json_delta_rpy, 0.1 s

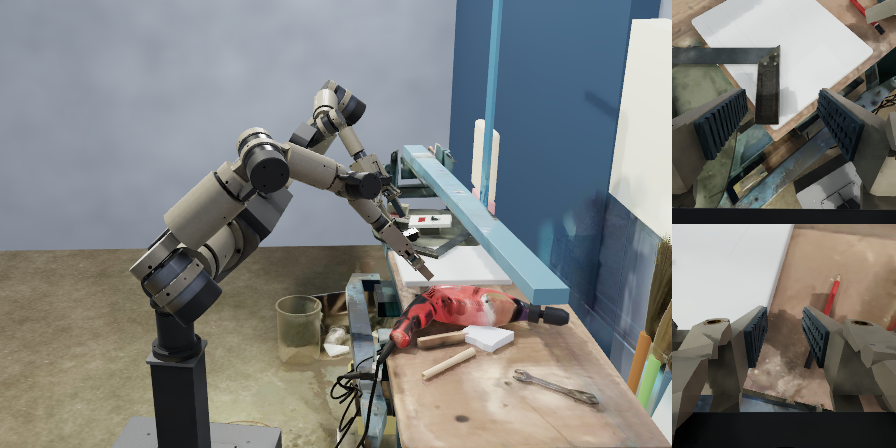R 690 -85 53, 60 25 -76, 39 -92 0, 29. L 605 138 109, 54 -29 -79, -48 -88 0, 57. Base. Camera 692 -1762 782, -12 93 -34, 99 13 0

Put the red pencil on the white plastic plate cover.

{"right": {"position": {"x": 3.4, "y": -3.7, "z": -0.3}, "rotation": {"roll": 0.1, "pitch": -0.2, "yaw": -2.6}, "grip": 0.40}, "left": {"grip": 0.76}}
